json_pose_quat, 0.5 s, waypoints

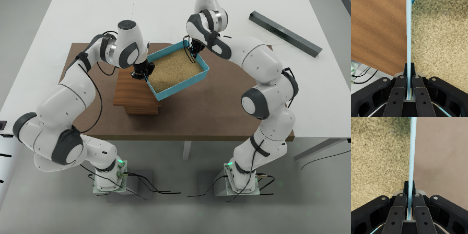R 530 -107 305, -5 6 -100, 55 -83 -8, 5. L 364 159 301, 3 -8 -100, 51 -86 8, 5. Camera -292 -6 1159, 45 1 -89, 1 -100 0
{"right": {"position": [0.530, -0.107, 0.305], "rotation": [0.035, -0.958, -0.286, 0.014], "gripper": 0.005}, "left": {"position": [0.364, 0.159, 0.301], "rotation": [0.043, 0.964, 0.264, 0.002], "gripper": 0.005}}

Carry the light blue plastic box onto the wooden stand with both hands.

{"right": {"position": [0.461, 0.022, 0.301], "rotation": [0.040, -0.998, -0.040, 0.001], "gripper": 0.000}, "left": {"position": [0.435, 0.331, 0.302], "rotation": [0.041, 0.998, 0.039, 0.000], "gripper": 0.000}}
